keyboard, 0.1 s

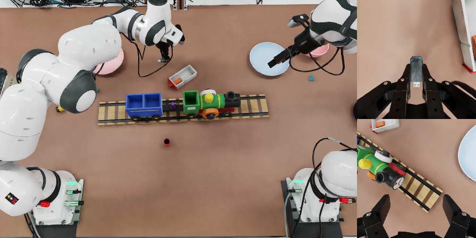R 373 792 541, -45 89 -1, 76 39 53, 83. L -77 986 704, 1 100 0, 26 -1 -97, 20. Camera 1035, -1 93 36, 100 1 0

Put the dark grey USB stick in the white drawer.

L> d15 r3 s8 q3 x20
